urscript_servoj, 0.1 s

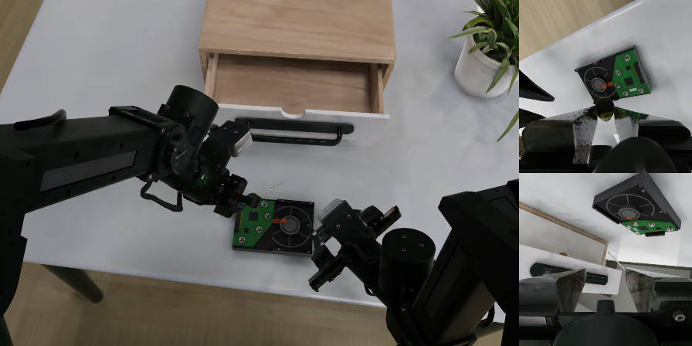R joints 20 126 23 76 -13 -25, 343 -80 136, 71 53 -47, -67 71 -20, 49. L joints -19 113 65 -25 23 2, 345 67 169, 7 -44 -90, 43 82 -37, 19. Camera 81 12 817, 44 3 -90, 9 -100 1
servoj([0.3455, 2.1970, 0.3949, 1.3235, -0.2340, -0.4280]) # right
rq_move(107) # right
servoj([-0.3255, 1.9809, 1.1269, -0.4385, 0.3987, 0.0432]) # left
rq_move(197) # left

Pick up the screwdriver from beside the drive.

servoj([0.2559, 2.1390, 0.3859, 1.2820, -0.4728, -0.6175]) # right
rq_move(103) # right
servoj([-0.3775, 2.0293, 1.2471, -0.5823, 0.4339, -0.0125]) # left
rq_move(255) # left
